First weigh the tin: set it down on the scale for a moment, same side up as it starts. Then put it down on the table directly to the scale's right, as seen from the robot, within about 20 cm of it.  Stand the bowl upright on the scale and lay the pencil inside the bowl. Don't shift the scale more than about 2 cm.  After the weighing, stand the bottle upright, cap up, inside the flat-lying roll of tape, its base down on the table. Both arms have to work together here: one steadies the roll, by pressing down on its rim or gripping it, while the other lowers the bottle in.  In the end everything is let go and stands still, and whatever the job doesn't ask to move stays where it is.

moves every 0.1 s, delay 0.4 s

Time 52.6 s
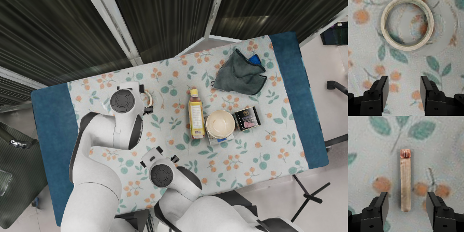C585 R495819229500600500576500565040e551667187 L469797282501600500600499507034e452668186

R491515505
R491516504
R491516504
R491513504
R491511505
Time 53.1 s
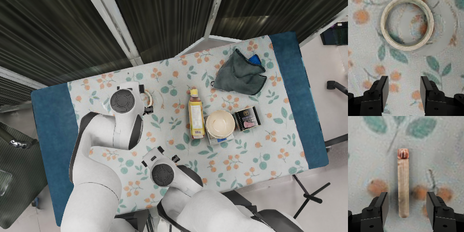C585 R496823229500600500576500565040e549669191 L469797282501600500600499507034e452668186

R491508505
R492507505
R492506505500499501460
R492506505500499501460
R493506504500500500463
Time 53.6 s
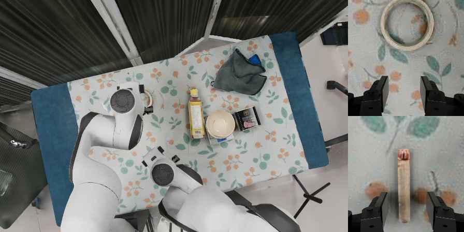C585 R496826229500600500576500565040e547670194 L469797282501600500600499507034e452668186

R495505503499500500473
R497503502500500500482
R499502500500500500488
R501502499499500500488
R501502499499500500488
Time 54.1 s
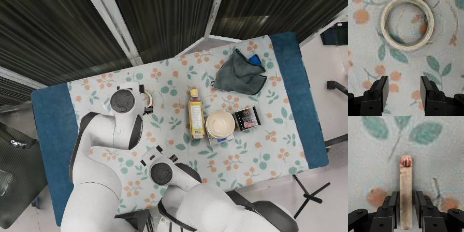C585 R494827230500600500575500566015e546671195 L469797282501600500600499507034e452668186

R501502499
R501502499
R501502499
R501502499
R501502499
R501502499
R501502499
R501502499
R501502499
R501502499
R501502499
R501502499
R501502499
R501502499
R501502499
R501502499
R501502499
R501491499 L510501503497500500540
R501480500 L520502505494500500540
R506467503499498500490 L532504508491500500540
R511453508500495499490 L540505509489500500539
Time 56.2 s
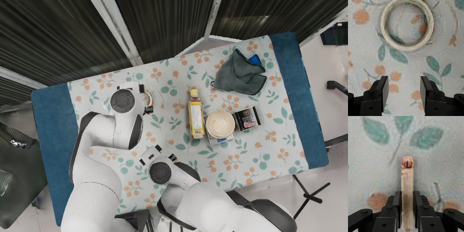C585 R493827230500600501576500566012e546671195 L469797282501600500600499507034e452669187

R513455509501495499490 L532505508490499500531
R520453513502493499490 L534505509490498501523
R527455513502491499490 L535505510488498501515
R534457515501489499490 L540504511487498501507
R540458517501488499490 L545504513487498501500
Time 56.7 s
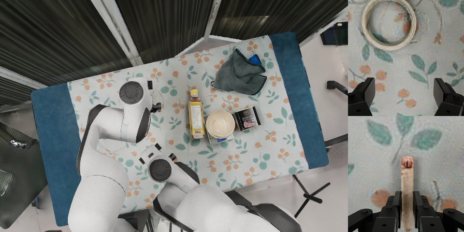C585 R493822231499600498575502566012e549669192 L478798284503600493600498505066e454671191

R544461519501487500490 L546505514486498502500
R546465519501487500490 L546505514486498502500
R547471519501487500490 L546505515486497502500
R547477518501487500490 L546505516486497502500
R547483518500487500490 L545504517486498502500
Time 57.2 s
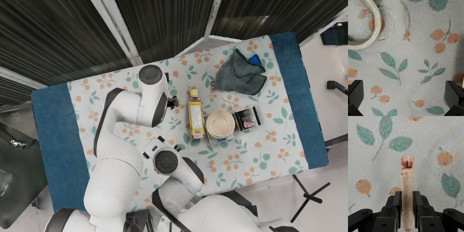C585 R500810239500600499567501574012e556665182 L492800287504598480600497504085e460677201

R547487518500487500490 L545504517487498502500
R547490519500486500490 L545503518487498502500
R546491519500486499490 L545503517487498502500
R545491520501486499490 L540502516488498503500
R544491520500486499490 L535502516490498503500
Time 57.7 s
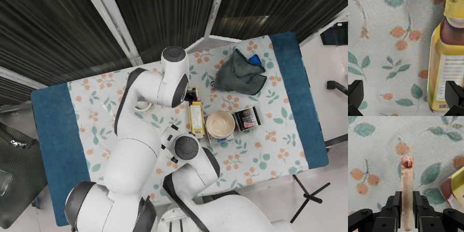C585 R514803250499600500556501583012e563664177 L510802290505593465600497504085e467689213

R542491522500486500490 L523501513493498503500
R541491524500486500490 L512499510496498503500
R540492526500486500490 L504496507498498503500
R540494527499486499490 L500493504498497504500
R537497526499486499490 L499491502499497504500
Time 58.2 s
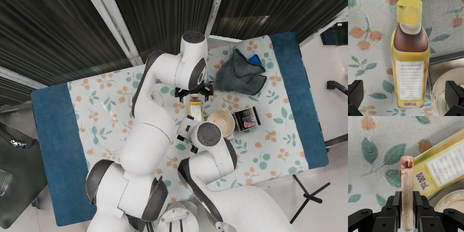C585 R530803259500600500543500590012e566664179 L525804294505587452600496504085e473705223

R535501524499487499490 L498490501499497504500
R523500516499490499490 L498493501499498503500
R514509509499493499490 L498496500
R505514504499495500490 L498500500
R501513502500496500490 L498503500
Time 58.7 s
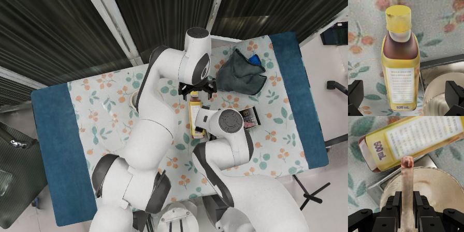C585 R545803269499600501530499595012e567664183 L528805296505586450600497505085e475711226

R501513501500497500490 L498503500
R500511502 L499502500
R499505502
R499504502501497501490
R499503502501497501490
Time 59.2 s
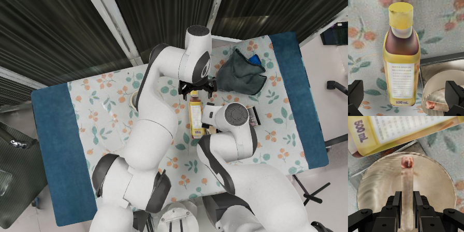C585 R550808272501600499525501597012e566666190 L528803296505586449600499507085e475712226

R498503502501498502490
R498504502
R498504501
R498504501
R498501501
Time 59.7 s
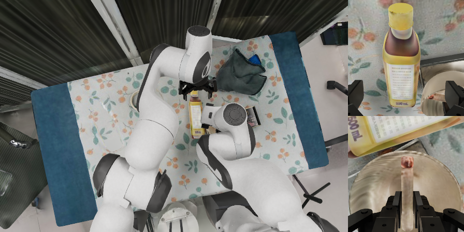C585 R551813272501600499524501597012e565667194 L528804296504586449600499507085e475712227

R497498501
R497496502
R497494502
R497494502
R497494501
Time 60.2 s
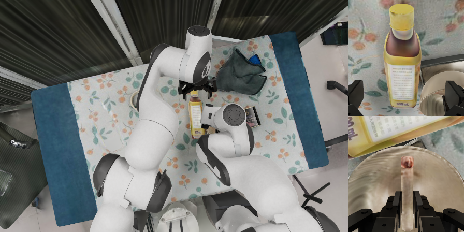C585 R551816272501600499524501597012e564668197 L528804296504586449600499507085e475712226

R497494500
R498495500
R499495499
R499495499
R500496498
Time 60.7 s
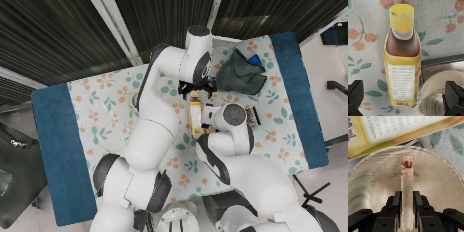C585 R551816273500600499523501597012e564668198 L528804296504586449600499507085e475712226

R500497497
R501499496
R501500495
R501501495
R501501496
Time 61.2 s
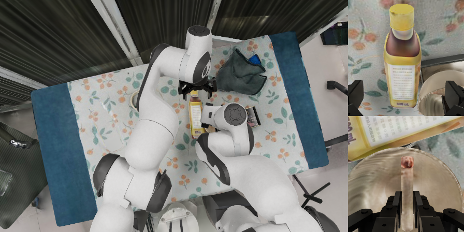C585 R550815274499600500523500597012e564668197 L528804296504586449600500507085e475712226

R501500497
hold
hold
hold
hold
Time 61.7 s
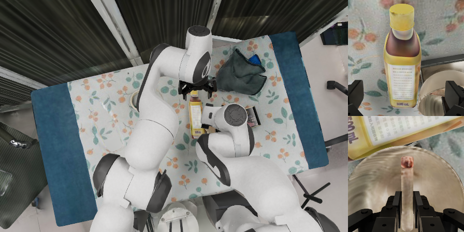C585 R550815273499600500523500597012e564668196 L528804296504586449600500507085e475712226

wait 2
R500501501500500499518 L499509494
R500501501500500499518 L499518489
R500501501500500499518 L499530483
R500501501500500499509 L501539481502500500500
R500492501 L503541479
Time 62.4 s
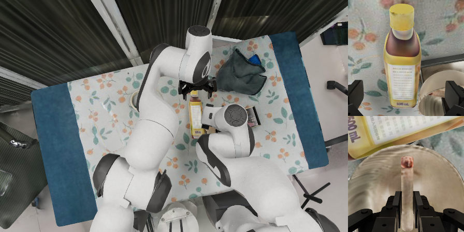C585 R550815273499600500523500597012e564668196 L527804296504586449600500507085e475712226

R500485501 L504537479
R500484501 L503525485
R500479502 L503516490503500499500
R500478502 L503509495503500498500
R501478502 L503507497503500498500
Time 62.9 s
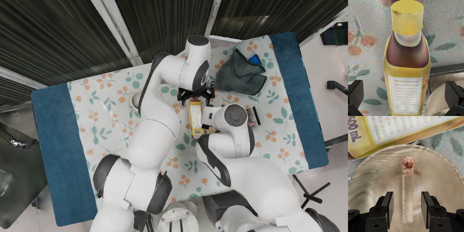C585 R550814272500600499522501598030e565667195 L527815290502585448600501507085e476711226

R501480502 L503507498503500498500
R501484502 L504507498502500498500
R502487502 L504508498
R502489502 L505508498502499498500
R502490502 L505509499503499498500
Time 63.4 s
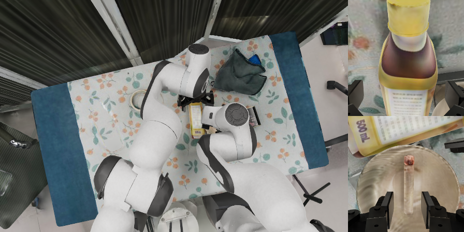C585 R550808272499600499522501598030e566666190 L526820286502585448600502506085e477710225

R502489503 L505509498503499498500
R502490503 L505508498502499498500
R502492503 L505506499
R502495504 L506504501502499498500
R502497504 L506504502502499498500
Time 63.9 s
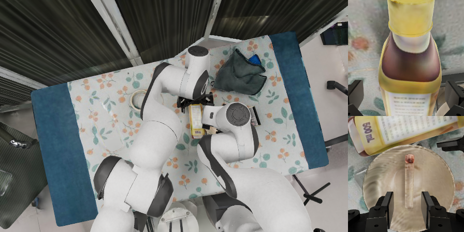C585 R550803272499600499522501598030e567665185 L526822285502586448600502506085e477709225

R502498504 L506503502503499498500
R502499504 L506503502502499498460
R502499504 L505503501502500498460
R501499503 L504502500501500498460
R501500502 L502501500500500499460
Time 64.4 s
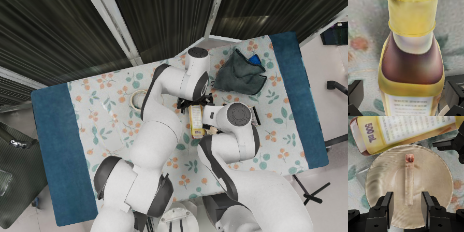C585 R550801272499600500522501598030e568664184 L526823284502586448600502506085e477709225

L501500499500499499460
L500499500500500500460
L500500500500500500460
L500500500500500500460
L500500500500500500460
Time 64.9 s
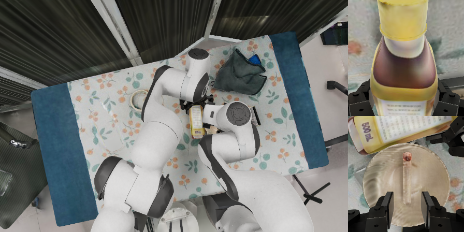C585 R550801273500600500523500597030e568664184 L528824285503587450600500506055e477709224

hold
hold
hold
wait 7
L494490500
L489481499
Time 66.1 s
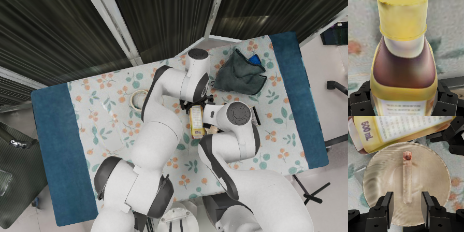C585 R550801273500600500523500597030e568664184 L528824285503587450600500506053e477708224

L480470501502501499490
L473460504505503497490
L467457510510506494490
L463458514514509491490
L460462517517512490490
L459467517519513489490
R491500506499499503470 L459470518520514489490
R482500510498499505470 L460472518520515489490
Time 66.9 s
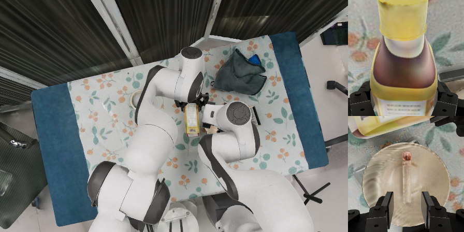C585 R550801273500600500523500597030e568664184 L521817288505590456600496503053e473701221

R470500516497499508474 L463472518520515489490
R462501520496499510483 L466472518520514488490
R458501522495498511492 L468471519520514488490
R456502523494498511500 L469471519521514488490
R455502524493498512500 L470470521521515488490
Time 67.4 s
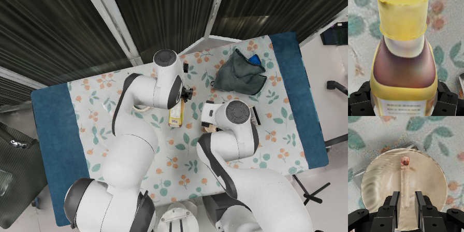C585 R548801274498600500523501597013e567665186 L507808298513597478597483484053e464688213

R454502524493498512500 L470470522521515487490
R454502524494498512499 L471470523521515487490
R454502525494498512499 L471470524522515488490
R454502524494498513499 L472470525522515488490
R453501525494498513499 L473469525522515488490
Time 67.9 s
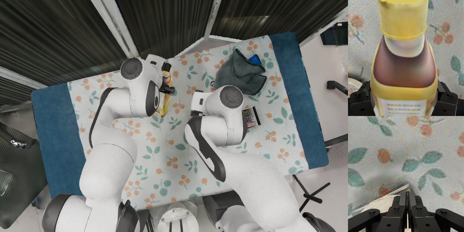C585 R534800282486599495521508597002e563667194 L493801306527596500589475462053e455680207

R454502525494498513499 L476471521522515488490
R454503526495498513499 L478472518523515488490
R455505526495498514499 L483475508523515488490
R455507526494498514499 L487477500523515488490
R457510526494498514499 L492480488523515487490
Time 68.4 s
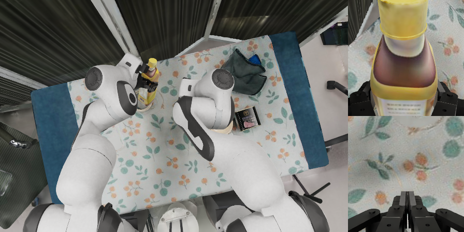C585 R518801290474596488518517597002e558672204 L480794315543588518576475441053e447678204

R457512527494498515499 L497481478522516487490
R458515526495499515499 L501482469522517486490
R461515525495499514499 L504481467521516487490
R469512520496499512499 L506480473517513489490
R474508517497499511499 L507482479515511490490
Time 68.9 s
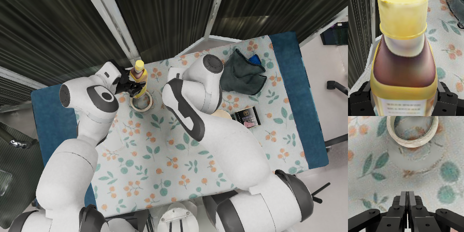C585 R502803298463591482514524596002e554679215 L471791315559574533562484424053e439676202

R479504515497499510499 L508483485513510491490
R482500512498499509499 L509484489512509491490
R484498511498500508499 L509484492510508491490
R488496508499500507499 L509485498508506492490
R491495506499500506499 L509487503506504493490
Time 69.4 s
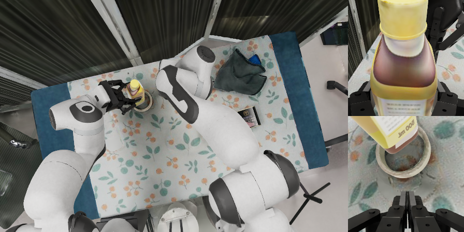C585 R491810304454586477510530595002e551688225 L468793302571560536549494413053e435674197

R494494504499500506499 L509488507505503494490
R495493503499500506499 L509489509505503494490
R495493502500500506499 L509491510504503494490
R495493502500500505499 L509491511504503494490
R497495502500500504499 L508490512503503494490
